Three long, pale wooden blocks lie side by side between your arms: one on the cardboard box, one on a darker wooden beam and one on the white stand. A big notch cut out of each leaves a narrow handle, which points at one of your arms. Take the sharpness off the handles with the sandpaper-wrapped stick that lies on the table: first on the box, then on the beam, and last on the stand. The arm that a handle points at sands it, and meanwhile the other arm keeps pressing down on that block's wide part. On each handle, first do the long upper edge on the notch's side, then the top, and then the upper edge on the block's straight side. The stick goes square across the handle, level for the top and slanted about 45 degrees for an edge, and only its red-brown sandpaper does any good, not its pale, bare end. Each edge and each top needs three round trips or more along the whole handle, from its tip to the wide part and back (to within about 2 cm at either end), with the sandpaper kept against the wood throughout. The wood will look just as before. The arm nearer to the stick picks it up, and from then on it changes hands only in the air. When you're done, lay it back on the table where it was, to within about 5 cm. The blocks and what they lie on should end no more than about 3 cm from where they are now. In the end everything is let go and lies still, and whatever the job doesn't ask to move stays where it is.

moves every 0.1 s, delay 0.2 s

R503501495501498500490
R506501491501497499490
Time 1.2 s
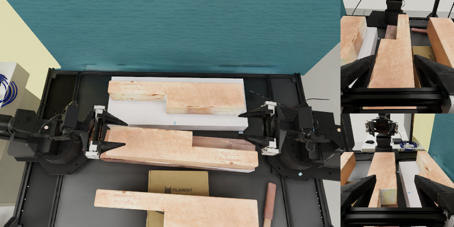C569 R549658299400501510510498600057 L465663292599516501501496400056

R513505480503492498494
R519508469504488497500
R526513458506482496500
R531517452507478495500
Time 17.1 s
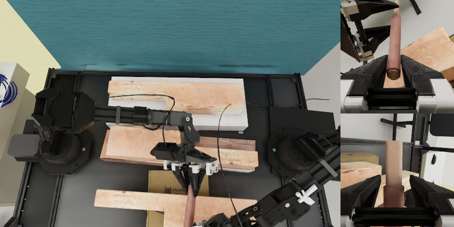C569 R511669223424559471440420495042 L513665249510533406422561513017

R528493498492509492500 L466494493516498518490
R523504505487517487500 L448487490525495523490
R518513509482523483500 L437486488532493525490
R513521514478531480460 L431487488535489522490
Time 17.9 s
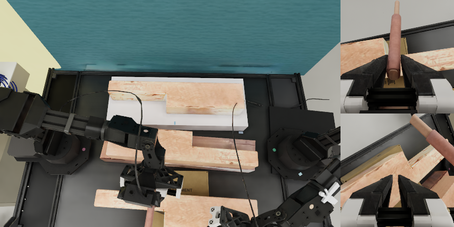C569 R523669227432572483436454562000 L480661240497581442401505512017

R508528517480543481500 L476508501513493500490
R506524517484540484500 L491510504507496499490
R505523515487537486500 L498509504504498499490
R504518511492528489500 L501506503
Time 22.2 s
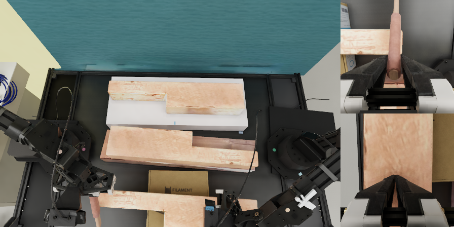C569 R527690235450587501504501600000 L443673248501595468400502502018

R506513502502500496500
R506514502502500496500
R506514502502500496500
R506512502501500497500
R506513502501501497500
R506513502501500497500
R506514502502500496500
R506514502502500496500
R506514502501501496500 L501499498504500499490
R506513502501500497500 L502497496508501499490
R506513503501500497500 L512496496507501499490
R506514503502500496500 L521496497503501499490
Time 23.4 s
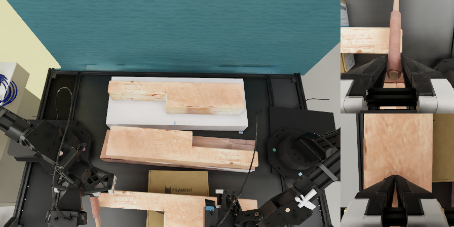C569 R527690235450587501504501600000 L443674248500596473400501502018

R506514502502501496500 L532495499
R506514503502501496500 L540495499499499498490
R506514502502500496500 L548493499499499497490
R505513503501500497500 L551493498499499497490
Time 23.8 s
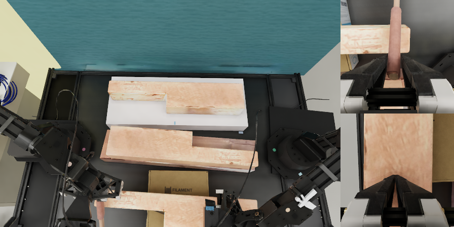C569 R527690235450587501504501600000 L450675248498598478400498504018

R506514502501500497500 L554491499499499497490
R506513502502501496500 L555491498499499497490
R506514503502500496500 L556490497499499497490
R506514502502500497500 L554490497499499497490
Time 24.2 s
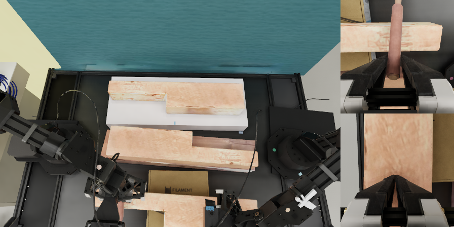C569 R527690235450587501504501600000 L467676247498598480400498504018

R506513502501501497500 L549488496498500497490
R506514502502500496500 L546488497498500496490
R507514502502500496500 L539487496499500496490
R506514503502500496500 L533486496499500496490
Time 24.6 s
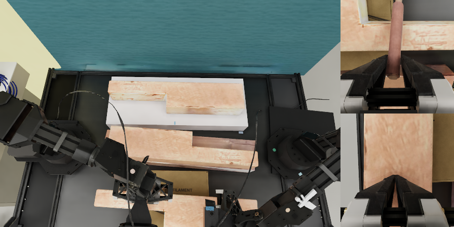C569 R527690235450587501504501600000 L484676247497598482400498503018

R506514502501501497500 L524485496500500496490
R505513503501501497500 L518483495500500496490
R506514503502500496500 L507484495501500496490
R506514503502501496500 L499485497502500496490
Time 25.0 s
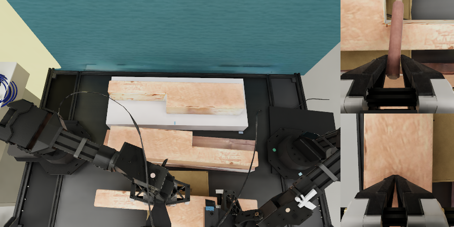C569 R527690235450587501504501600000 L492676246498599485400498503017

R506513502501501496500 L489486497501500496490
R506513503501500497500 L481486498500500496490
R506513502501500497500 L470486501499500496490
R506514502502500496500 L464486501498501496490
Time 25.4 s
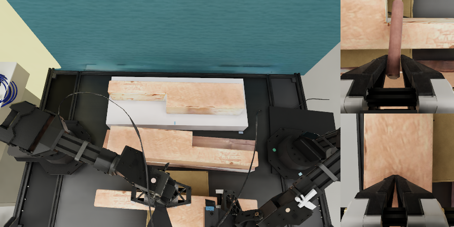C569 R527690235450587501504501600000 L490676246498599488400498503018

R506514502502500496500 L458487502498501496490
R506514502501501496500 L455488501498500496490
R506513503501501497500 L451489501499500497490
R506513503501501497500 L449489500498501497490
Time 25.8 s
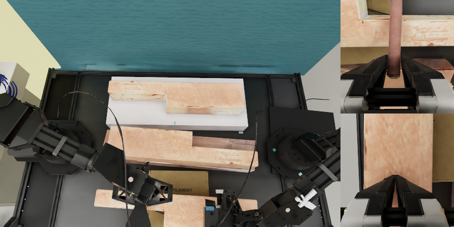C569 R527690235450587501504501600000 L476676248498600490400499503018

R506515503502500496500 L449491501498501497490
R506514503502501496500 L452491501498501496490
R506514502502500496500 L455493500498500497490
R506513503502500496500 L459494500498500497490
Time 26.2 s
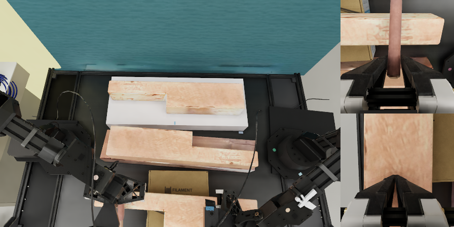C569 R527690235450587501504501600000 L459675249499600492400499503017

R506513502501500497500 L466495500
R505513502501501497500 L471495500499501498490
R506514503502501496500 L479495500
R506514503502500496500 L485496499
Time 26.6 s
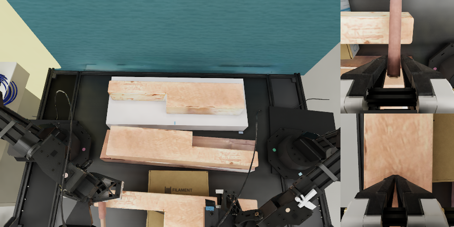C569 R527690235450587501504501600000 L446675250500600493400501503017

R506513502501500497500 L492497500500500498490
R506513503501501497500 L497497500
R506514503502501496500 L498497499
R506514502502500496500 L499497500
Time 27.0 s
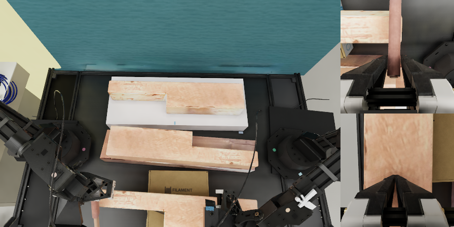C569 R527690235450587501504501600000 L442675250501600494400501503017

R506514503501501496500 L499498499
R506514502501501496500 L499498499
R506513503501501496500 L499497499
R506514503502500496500 L499497499
R506515503502501496500 L499497499
R506514502501501496500 L500499499
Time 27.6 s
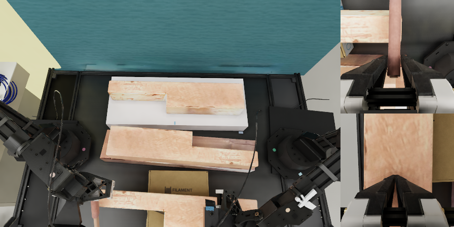C569 R527690235450587501504501600000 L442675251502600494400502503017

R506513502501500497500
R506514503502500496500
R506514502502500496500
R506514503501501496500
R506513502501501497500 L500499499
R506513503501501496500
R506515503502500496500
R506514503502500496500
R506514503502501496500
R506513502501501497500
R506513502501501496500 L504497499504500500490
R506513502502500496500 L507494498508500500490
R506514502502500496500 L516496497508500500490
R505514503501501497500 L523498498505500500490
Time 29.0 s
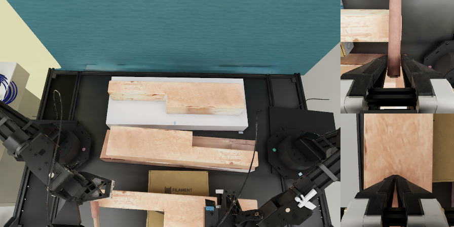C569 R527690235450587501504501600000 L443674251502600497400502503017

R506513503501501496500 L533500500503500500490
R506513503502500496500 L540501502503499500490
R506514503502501496500 L547500501503499499490
R506514502501501496500 L550499501503499499490
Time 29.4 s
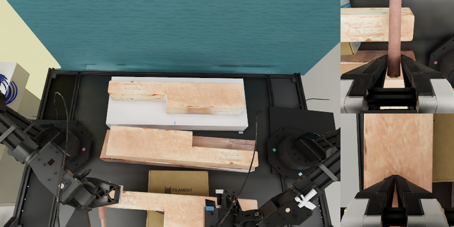C569 R527690235450587501504501600000 L452674249501600501400501504017

R506513502501500497500 L554497501503499499490
R506514502502500497500 L555497501503499499490
R506514502502500496500 L554497500
R506514503501501496500 L552496501502499499490
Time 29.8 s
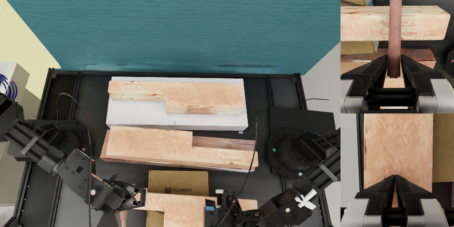C569 R527690235450587501504501600000 L469674248501600504400501505018

R506514503502501496500 L548496500503499499490
R506513503502500496500 L544495500
R505513503502500497500 L536494500502500499490
R506513502501500497500 L530493501502499499490
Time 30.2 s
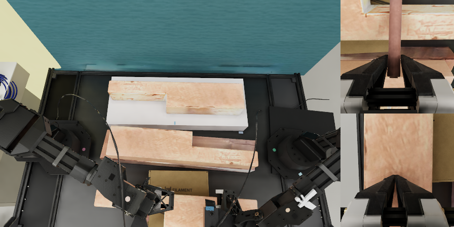C569 R527690235450587501504501600000 L485674247501600507400501504018

R506513503501501496500 L520492501504499499490
R506514502501501496500 L512492501505500498490
R506515503502501496500 L501493502505500498490
R506514502502500496500 L494493502505500498490
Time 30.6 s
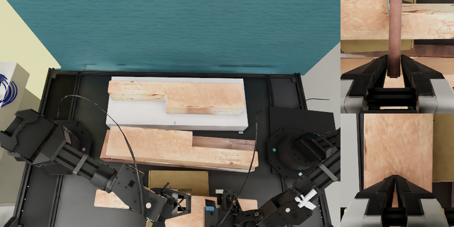C569 R527690235450587501504501600000 L493674246501599511400500504017

R506513503502500497500 L483494502504500499490
R506514502501500496500 L473494504503499499490
R506514502502500496500 L464494506503499499490
R506514502502501496500 L459494508503500498490
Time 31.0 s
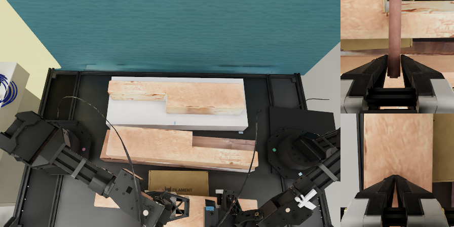C569 R527690235450587501504501600000 L489674246501599515400500504018

R506513503501501497500 L453495507502500498490
R506513502501500497500 L450495506
R506513502502500496500 L448495506502500498490
R506514503502501496500 L448497506503500498490
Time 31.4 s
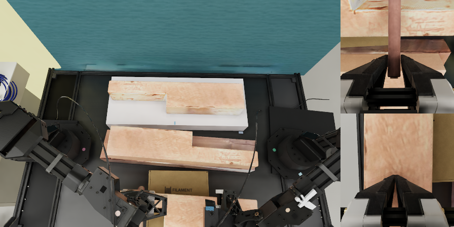C569 R527690235450587501504501600000 L473674247501598518400500504018

R506513503501501496500 L449498506
R506513502501500497500 L452499506502500499490
R506514503502500496500 L458499506503500499490
R506513502502501496500 L462500506
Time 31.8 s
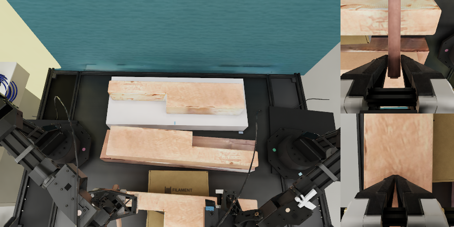C569 R527690235450587501504501600000 L455674248502598520400501504018

R506514502501501496500 L470501506503500500490
R506513503501501497500 L476501506504500500490
R506513503502500497500 L487499503505500500490
R506514502502500496500 L494497501506500499490
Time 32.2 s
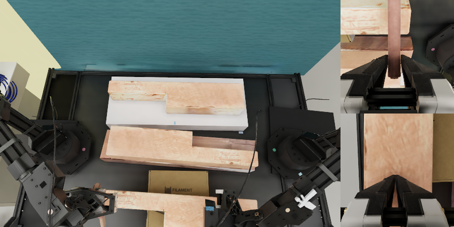C569 R527690235450587501504501600000 L444674249503597522400502504018

R506514502501500496500 L505498501506500499490
R506513502501500497500 L513499502505499500490
R506513502501501496500 L525500501504499499490
R506514503502501496500 L533499502503499499490
